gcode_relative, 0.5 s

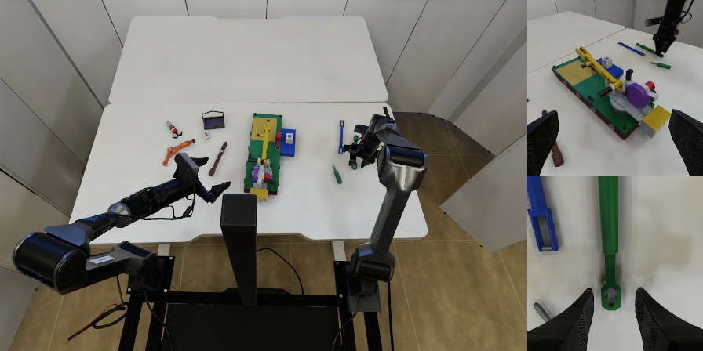R 413 -359 25, 1 6 -100, -17 -98 -6, 36. L 246 123 198, 64 -68 -37, -73 -68 0, 99. Camera -198 -17 968, 50 0 -87, 3 -100 2

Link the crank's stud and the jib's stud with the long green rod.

T1 G91 G1 X0.3 Y0.1 Z-5.3 A-0.1 B0.2 C-0.1 S7.1
T2 G91 G1 X0.0 Y0.0 Z0.0 A0.0 B0.0 C0.0 S99.6
